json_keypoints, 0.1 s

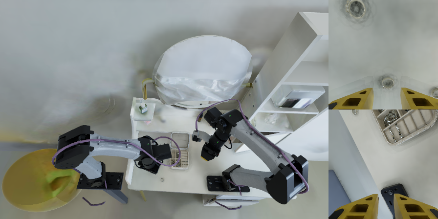R 85 -175 146, -31 34 -89, 78 -45 -44, 16. L 59 66 34, 2 -7 -100, -35 -93 6, 28. Camera -191 19 896, 57 -1 -82, 2 -100 3
{"right": {"points": [121.3, -215.8, 252.6, 70.7, -167.4, 153.5, 98.3, -183.4, 138.0]}, "left": {"points": [56.5, 74.2, 153.5, 50.1, 43.2, 35.2, 67.1, 88.3, 32.3]}}

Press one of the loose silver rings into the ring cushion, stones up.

{"right": {"points": [121.1, -216.0, 253.4, 70.0, -167.4, 154.7, 97.4, -183.3, 139.1]}, "left": {"points": [56.0, 73.4, 152.6, 49.3, 42.6, 34.3, 67.8, 86.7, 31.5]}}
